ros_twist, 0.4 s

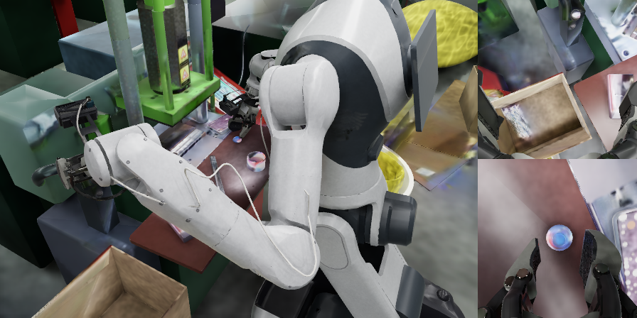R 341 -142 151, 20 42 -89, 91 -42 1, 43. L 357 445 419, 76 -30 -58, -40 -92 -4, 121. Camera -201 840 922, 38 -69 -62, -87 -48 1

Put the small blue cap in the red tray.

right_twist: {linear: {x: 0.000, y: 0.001, z: -0.043}, angular: {x: 0.02, y: 0.00, z: 0.00}}
right_gripper: {position: 0.000}
left_twist: {linear: {x: 0.000, y: 0.000, z: 0.000}, angular: {x: 0.00, y: 0.00, z: 0.00}}
left_gripper: {position: 0.121}
